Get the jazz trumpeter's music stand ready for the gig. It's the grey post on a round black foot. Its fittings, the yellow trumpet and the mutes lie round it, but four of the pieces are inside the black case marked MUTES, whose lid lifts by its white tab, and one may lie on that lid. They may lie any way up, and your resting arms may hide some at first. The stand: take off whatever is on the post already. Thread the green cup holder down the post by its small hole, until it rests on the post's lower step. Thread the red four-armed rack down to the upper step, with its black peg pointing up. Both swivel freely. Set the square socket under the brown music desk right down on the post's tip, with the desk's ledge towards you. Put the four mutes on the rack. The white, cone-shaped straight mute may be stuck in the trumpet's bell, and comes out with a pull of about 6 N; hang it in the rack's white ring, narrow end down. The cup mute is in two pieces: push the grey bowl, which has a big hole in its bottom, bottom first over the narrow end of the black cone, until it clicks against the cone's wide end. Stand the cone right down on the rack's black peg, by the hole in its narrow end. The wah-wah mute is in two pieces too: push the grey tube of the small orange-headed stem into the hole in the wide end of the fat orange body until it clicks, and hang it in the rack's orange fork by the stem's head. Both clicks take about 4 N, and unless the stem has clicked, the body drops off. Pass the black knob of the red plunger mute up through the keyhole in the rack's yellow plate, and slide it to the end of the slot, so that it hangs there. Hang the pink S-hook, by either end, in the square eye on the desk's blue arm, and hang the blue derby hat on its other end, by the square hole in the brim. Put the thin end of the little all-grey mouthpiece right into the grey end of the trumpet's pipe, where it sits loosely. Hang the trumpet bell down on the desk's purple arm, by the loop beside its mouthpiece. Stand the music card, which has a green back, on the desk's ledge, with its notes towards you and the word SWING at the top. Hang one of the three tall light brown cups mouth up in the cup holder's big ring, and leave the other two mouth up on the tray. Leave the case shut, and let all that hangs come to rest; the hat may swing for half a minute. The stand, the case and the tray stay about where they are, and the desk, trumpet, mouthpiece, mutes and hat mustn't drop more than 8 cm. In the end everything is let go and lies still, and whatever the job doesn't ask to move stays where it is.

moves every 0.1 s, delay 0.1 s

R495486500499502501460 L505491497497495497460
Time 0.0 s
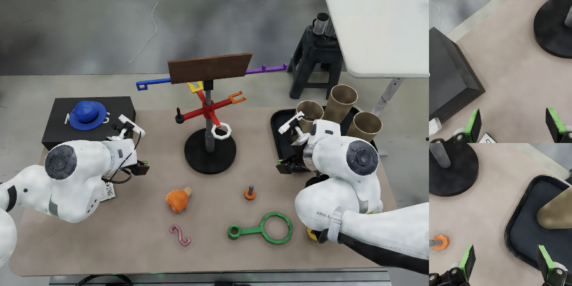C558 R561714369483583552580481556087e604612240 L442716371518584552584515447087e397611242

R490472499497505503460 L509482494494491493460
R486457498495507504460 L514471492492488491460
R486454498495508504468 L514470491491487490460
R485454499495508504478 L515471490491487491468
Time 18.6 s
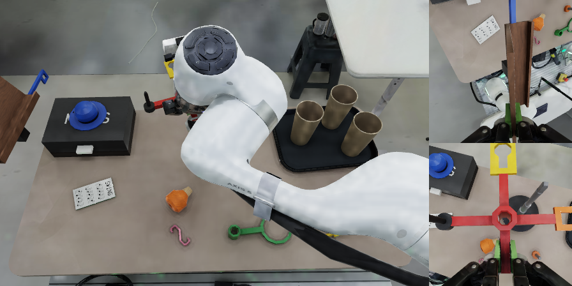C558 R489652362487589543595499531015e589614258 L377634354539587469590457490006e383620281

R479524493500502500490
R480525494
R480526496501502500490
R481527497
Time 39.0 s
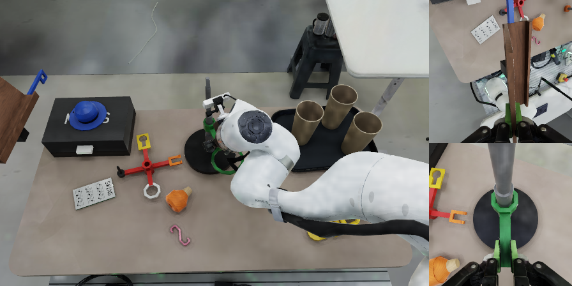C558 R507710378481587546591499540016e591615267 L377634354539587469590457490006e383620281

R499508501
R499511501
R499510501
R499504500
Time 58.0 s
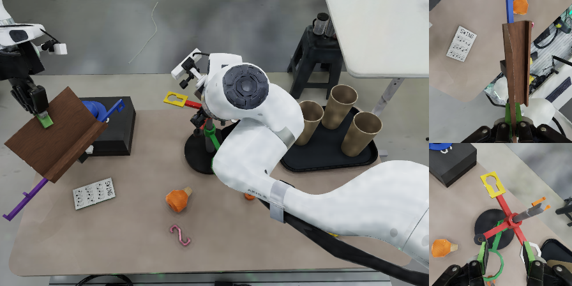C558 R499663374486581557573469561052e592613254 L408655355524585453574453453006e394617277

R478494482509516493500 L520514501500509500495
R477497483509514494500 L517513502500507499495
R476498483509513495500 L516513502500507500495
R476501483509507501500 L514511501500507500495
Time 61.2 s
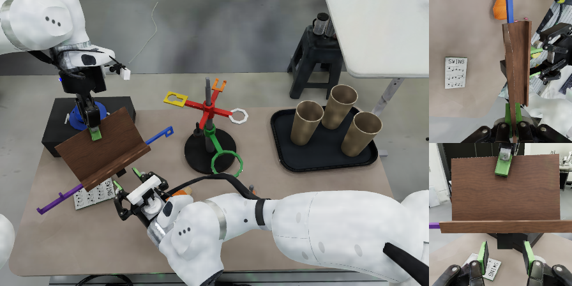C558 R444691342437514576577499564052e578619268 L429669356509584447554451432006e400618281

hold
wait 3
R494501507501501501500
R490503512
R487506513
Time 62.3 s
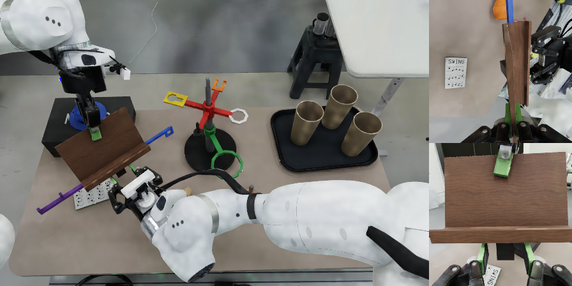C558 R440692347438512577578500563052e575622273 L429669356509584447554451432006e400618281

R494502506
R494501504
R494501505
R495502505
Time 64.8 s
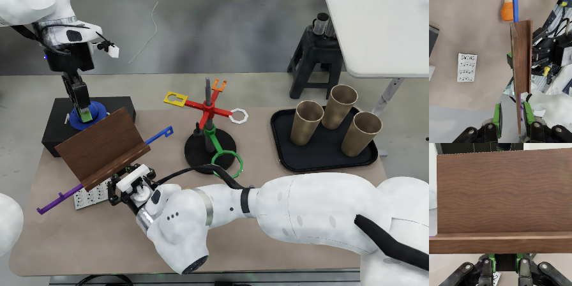C558 R437693350438512577578500563027e573624277 L423659364508588454555457428033e399621286

L466505493515500503500
L468507498514500503500
L467507498515500503500
R505496496501501501490 L467506496515500503500
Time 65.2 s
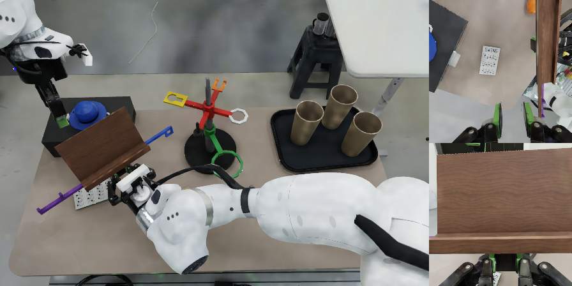C558 R437693350438512577578500563027e573624276 L409660362504597474557476421033e400613265

R511492492501502501490 L467505495515500503500
R514489489502503502490 L469509496514501503500
R514490490502503501490 L471511497513501503500
R517488490502504502490 L486523497507502501500
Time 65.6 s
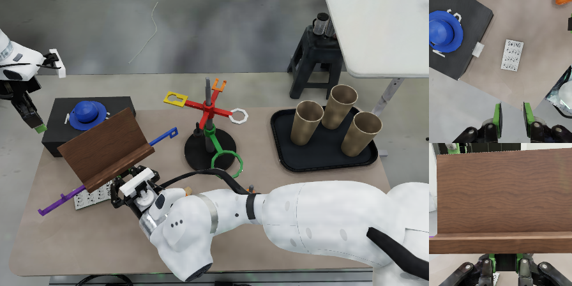C558 R441689347439510579579499561027e575621272 L396662361500600495557496418033e404611248

R521484489502504502490 L499531497502503500500
R524477488503505502490 L506533500500503500540
R526477491503506502490 L503526500501503501540
R522480494502506502490 L501519498501502500540
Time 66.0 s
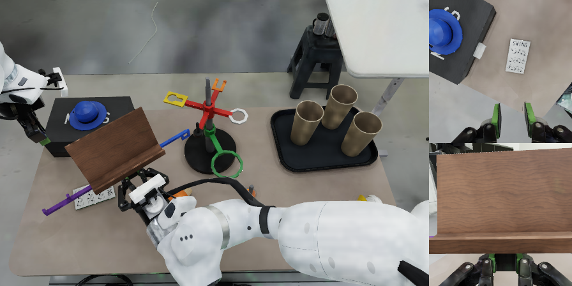C558 R449681343444505583583499556027e580617262 L395674360500600499553499415040e405611242

R522480498502506502490 L502519499501502500540
R523477502502506502490 L503520499500502500533
R525475504502506502490 L503522499500502500523
R516485502501504501490 L501513499501501500514
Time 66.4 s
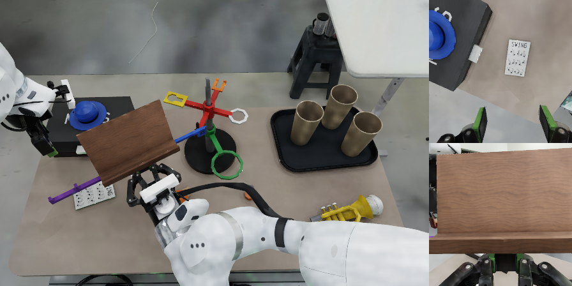C558 R459671342451500587587500549027e586614253 L396682359500600499551499414078e405611240

R514487507501504500490 L501514499501501500505
R517483514501505501490 L503518498500502500500
R521477515501506501490 L503523499500503500500
R519479514500505501490 L503527500501503500500
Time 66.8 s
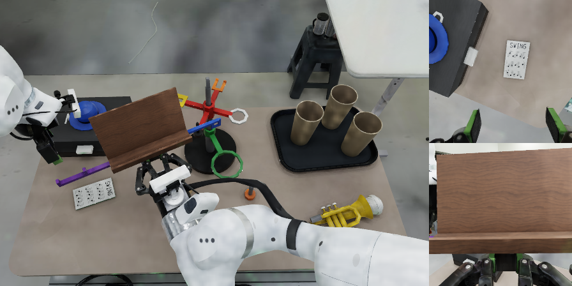C558 R466663346458497591591501542027e589613247 L396689358500600499549499413087e405611240

R519482518500505501490 L504529499501503500500
R518483523500505500490 L505534498500503500500
R516484523500505500490 L505533499500503500500
R515485523499505500490 L504532500501503500500
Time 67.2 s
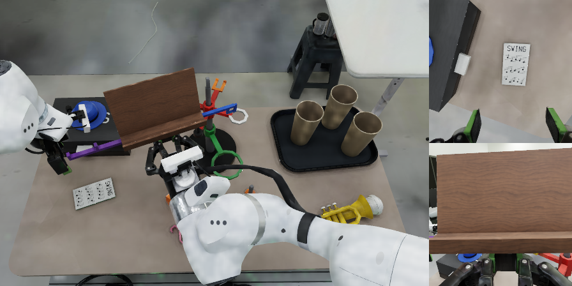C558 R474655354465495593594502535027e592612244 L398701357500600499545499410087e405611240

R516486524499505500490 L504532499501503500500
R516487526499504499490 L504533498500504500500
R515489526499504499490 L505533499500504500500
R515491527499504500490 L505533500501503500500
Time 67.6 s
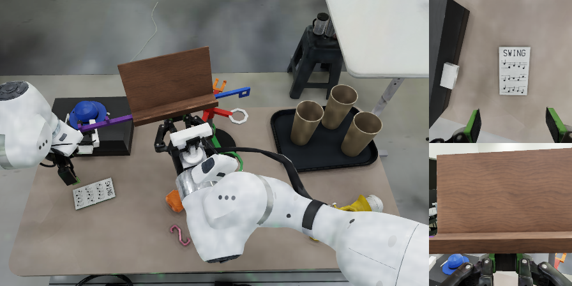C558 R481649365472496596596502529027e593612245 L400715356500600499540499408087e404611243

R513492527499504500490 L504532498501503500500
R513494528499504499490 L503532498500503500500
R514494529498504499490 L504533499500503500500
R515495529498503499490 L503533501
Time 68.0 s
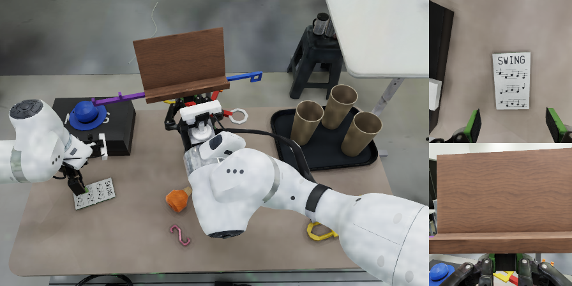C558 R488645376478497597597502522027e592612249 L402729355500600499536499407087e403611248

R515496528498503499490 L501533501
R515497529498503499490 L499519501
R513498527498503499490 L499506501
R507500517 L500496500
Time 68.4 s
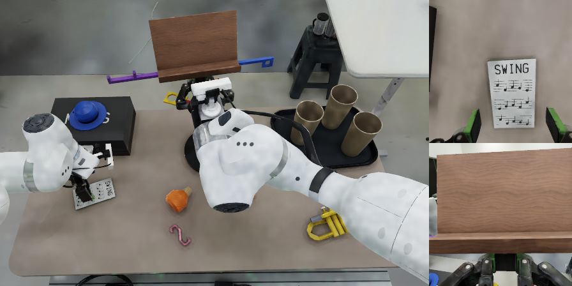C558 R495643388483499598598501517027e592613253 L403739355500600499535499406087e402611255

R506502513499501499490 L500498499
R506503513500502499490
R508504516
R504503512499501499490
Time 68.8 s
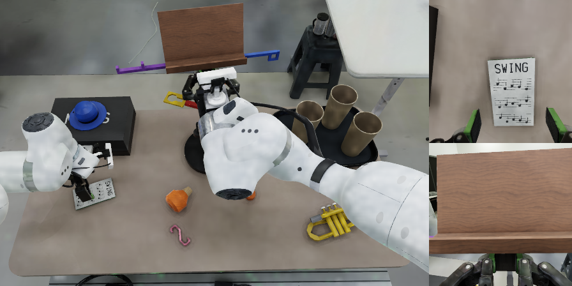C558 R499644394486500599599500514027e592613256 L403739355500600499535499406087e402611254

R501505505
R500507502
R499510502
R499508502
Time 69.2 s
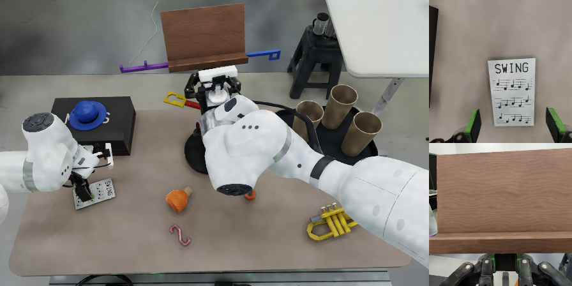C558 R500646396486501599599499514027e591613258 L403739355500600499535499406087e402611254

R499507501
R500508500
R500505501
R499502501
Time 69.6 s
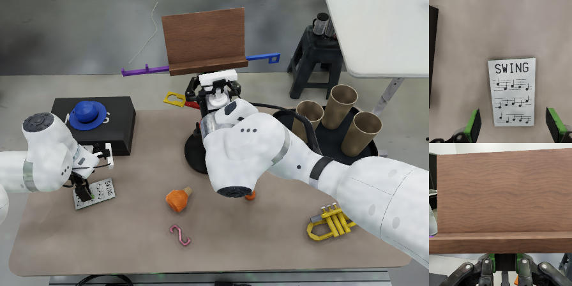C558 R500649396486501599599499514027e591613258 L402739355500600499535499406087e402611254

hold
hold
hold
hold
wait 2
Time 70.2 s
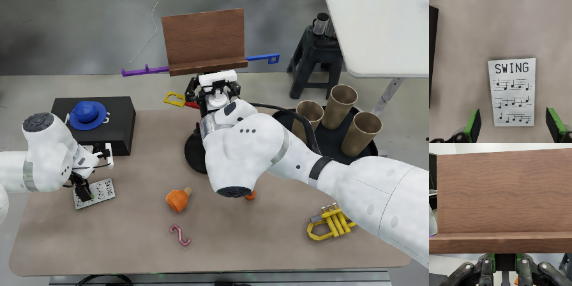C558 R500649396486501599599500514027e591613259 L402739355500600499535499406087e402611254

hold
R500502500
R500504500
R500506500
R500507499
R500507499
R500507499
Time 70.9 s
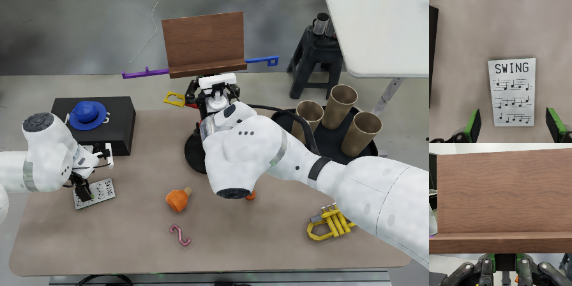C558 R499652396486501599599500514027e590614259 L402739355500600499535499406087e402611254

R501507500
R500507500
R500507499
R500506499
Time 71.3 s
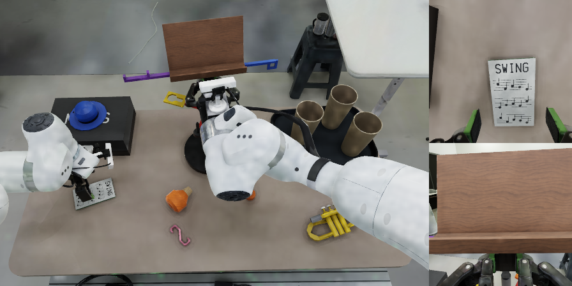C558 R499654396486501599599500514027e590614260 L402739355500600499535499406087e402611254

R501507499
R501507500
R500507500
R500507499
